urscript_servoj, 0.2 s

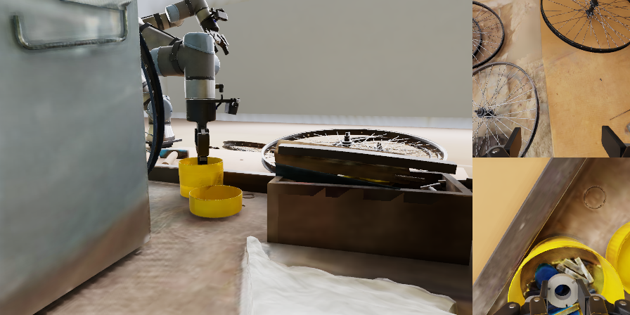R joints -94 -131 -73 -66 90 -44, 727 -406 76, 1 0 -100, 64 -77 1, 36. L joints -45 -52 -110 -87 69 42, 371 268 450, 49 -1 -87, -4 -100 0, 88. Camera 1226 -1097 251, -49 85 -18, 87 50 -1
servoj([-1.6358, -2.2833, -1.2760, -1.1529, 1.5670, -0.7630]) # right
rq_move(151) # right
servoj([-0.7924, -0.9092, -1.9201, -1.5120, 1.2111, 0.7364]) # left
rq_move(0) # left

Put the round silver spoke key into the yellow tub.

rq_move(240) # right
